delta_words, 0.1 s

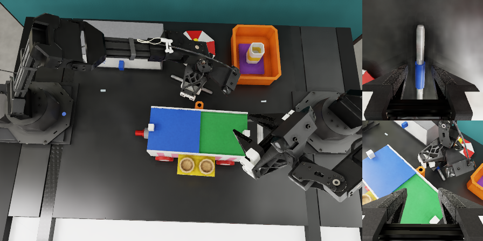R 148 539 131, -56 53 64, 74 -3 67, 47. L 55 778 329, 0 100 0, -41 0 -91, 33. Camera 791, 1 97 26, 100 -1 0

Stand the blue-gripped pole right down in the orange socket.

R tipaway 0 close 1 L right 0 close 4
